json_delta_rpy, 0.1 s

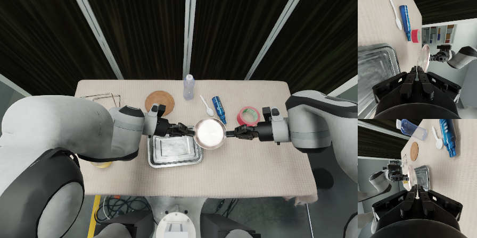R 428 -199 159, 5 86 -51, -1 -51 -86, 5. L 432 -37 133, -5 -94 -33, -1 -33 94, 5. Camera 187 3 858, 39 2 -92, 5 -100 0

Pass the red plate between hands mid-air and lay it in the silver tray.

{"right": {"position": {"x": -0.5, "y": 0.5, "z": 1.3}, "rotation": {"roll": 0.2, "pitch": 0.2, "yaw": 0.0}, "grip": 0.36}, "left": {"grip": 0.00}}
